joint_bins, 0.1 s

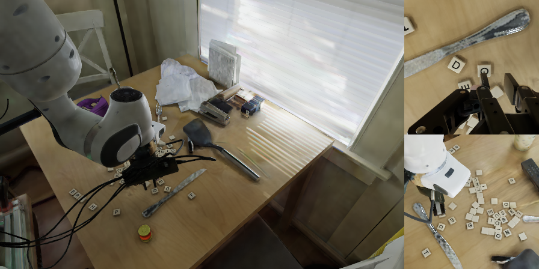R joints 1 23 12 -144 -20 166 -50, 432 130 43, 0 0 -100, -99 12 0, 26. Camera 352 -373 732, 33 63 -70, 88 -48 -1

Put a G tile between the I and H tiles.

128 129 128 129 128 128 128 76
